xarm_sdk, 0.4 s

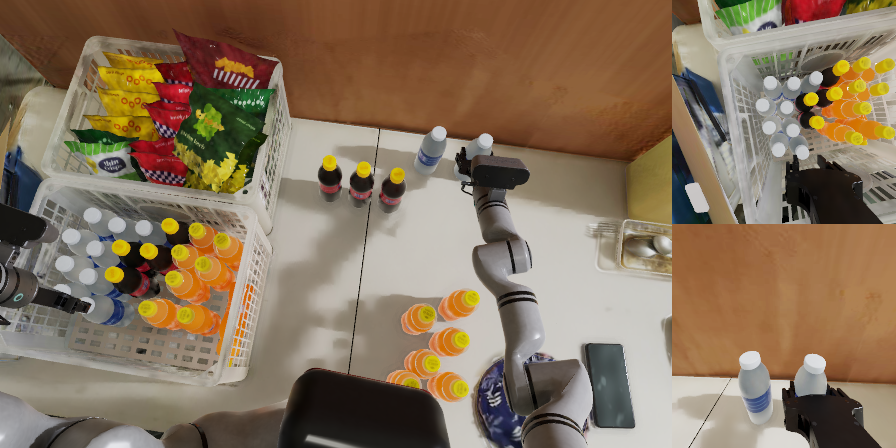R 618 -203 100, 85 7 -53, 8 -100 0, 54. L 152 490 216, 0 -1 -100, -17 -99 1, 42. Camera 127 21 1008, 30 5 -95, 18 -98 0
right.set_servo_cartesian([618.3, -203.1, 99.8, -179.8, -58.1, 4.3])
right.set_gripper_position(715)
left.set_servo_cartesian([151.8, 490.0, 215.8, 179.7, 0.0, -9.8])
left.set_gripper_position(551)

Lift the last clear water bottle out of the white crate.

right.set_servo_cartesian([617.0, -199.5, 98.9, -179.3, -57.9, 4.1])
right.set_gripper_position(178)
left.set_servo_cartesian([151.1, 491.5, 215.3, 179.9, 0.1, -9.8])
left.set_gripper_position(565)
